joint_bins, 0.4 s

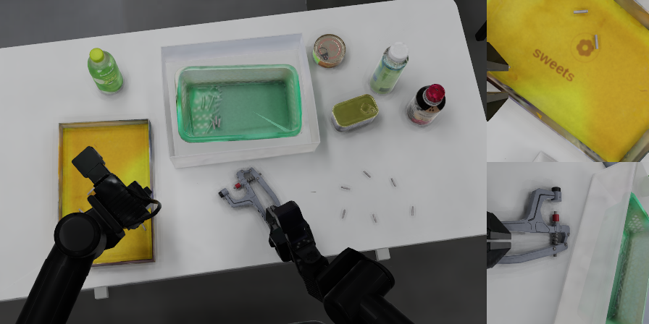R joints 0 -26 41 -99 -30 27 -19, 400 -61 26, 70 32 -64, 41 -91 0, 3. L joints -16 34 -28 -94 118 26 82, 422 226 87, 15 1 -99, 61 -78 9, 23. Camera 144 24 1368, 27 -2 -96, -7 -100 0

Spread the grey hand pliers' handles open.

128 129 128 130 129 127 128 5 127 135 118 133 137 114 123 57
